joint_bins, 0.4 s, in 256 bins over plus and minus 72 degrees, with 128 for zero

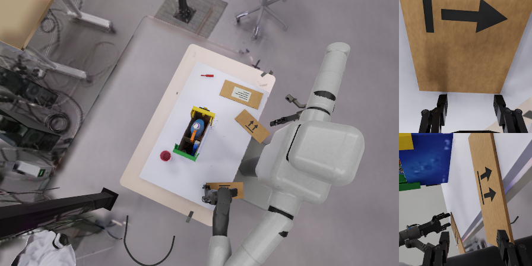R joints -9 79 -106 -103 139 -35 75, 48 -235 65, 74 60 -31, -24 -20 -95, 56. L joints -76 73 126 -131 47 17 -61, 238 278 17, 22 13 -97, -49 87 0, 55. Camera 313 192 1240, 8 -17 -98, -91 -42 0

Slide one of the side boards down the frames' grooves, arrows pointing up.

121 109 140 153 131 136 136 105 128 128 128 128 128 128 128 196
